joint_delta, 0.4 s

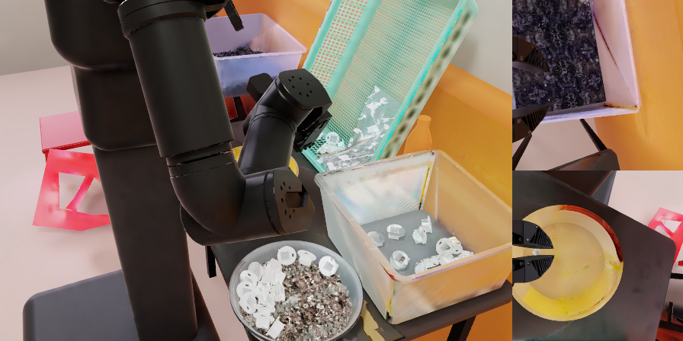R joints -7 -33 50 -123 35 38 76, 236 -9 88, -14 48 -87, 96 28 0, 8. L joints 17 78 17 -90 48 54 -33, 410 593 201, 41 -11 -91, -26 -97 0, 44. Camera -104 -782 686, 31 75 -58, 92 -39 0

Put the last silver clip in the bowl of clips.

R734352302333418551394492 L500500500500500500500501
